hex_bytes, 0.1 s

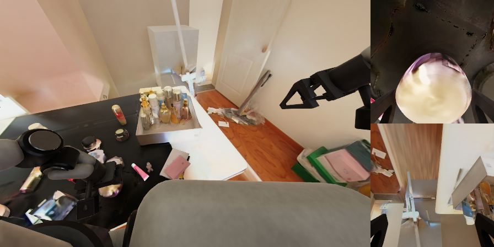R 315 195 282, -18 89 42, -92 0 -40, 89. L -270 461 145, 1 100 -1, -96 0 -28, 75. Base. Camera 508, 0 71 70, 100 -1 0

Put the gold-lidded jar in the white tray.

8008008008008008000238387FE7B98008008003BC800800800
